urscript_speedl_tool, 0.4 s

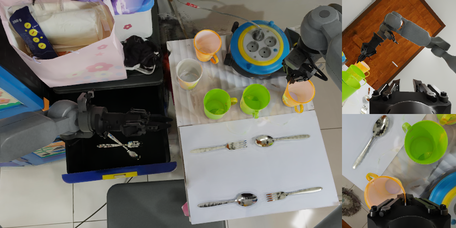R 373 1019 380, 9 99 -8, -71 12 69, 5. L -9 879 215, 99 -14 -5, -13 -70 -70, 30. Camera 1373, 0 97 26, 100 0 0

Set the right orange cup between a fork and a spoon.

speedl(in_tool([0.046, -0.026, -0.061, 0.00, 0.00, 0.00]), a=5) # right
rq_move(255) # right
speedl(in_tool([0.000, 0.000, 0.000, 0.00, 0.00, 0.00]), a=5) # left
rq_move(169) # left
